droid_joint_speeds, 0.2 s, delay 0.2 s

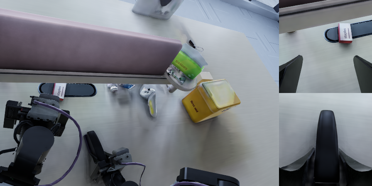R joints 55 119 23 80 46 10, 303 -82 20, 97 13 -19, 14 -99 2, 34. L joints -32 107 43 54 -17 -3, 438 92 111, 95 -26 -16, -26 -97 0, 87. Camera 150 195 700, 41 -56 -72, -29 -83 48

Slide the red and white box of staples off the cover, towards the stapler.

[0.01, 0.01, -0.01, 0.02, 0.01, 0.01, 0.44, 0.00, 0.00, 0.00, 0.00, 0.00, 0.00, 0.00]
